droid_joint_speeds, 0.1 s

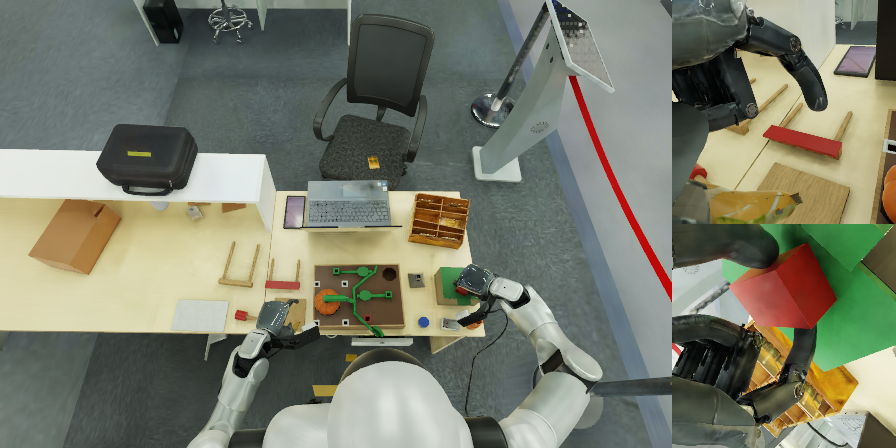R joints -54 -56 65 -66 50 -7 -32, 422 -399 110, 20 -5 -98, 55 83 7, 34, tips 27 108 126, 18 149 137, 2 107 74, -20 110 78, -39 109 74. L joints -5 17 -19 -119 -51 -28 17, 342 173 180, 17 -35 -92, -98 -7 -16, 56, tips 55 -101 121, 63 -164 129, 28 -105 68, 7 -114 72, -12 -119 68. Camera 79 48 1291, 46 -1 -89, -4 -100 -1

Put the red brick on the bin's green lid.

[-0.01, 0.00, 0.00, 0.03, -0.02, -0.03, -0.04, 1.00, 0.000, 0.000, 0.000, 0.000, 0.000, 0.000, 0.000, 0.000, 0.000, 0.000, 0.000, 0.000, 0.000, 0.000, 0.000, 0.00, 0.00, 0.00, 0.00, 0.00, 0.00, 0.00, 0.39, 0.000, 0.000, 0.000, 0.000, 0.000, 0.000, 0.000, 0.000, 0.000, 0.000, 0.000, 0.000, 0.000, 0.000, 0.000]
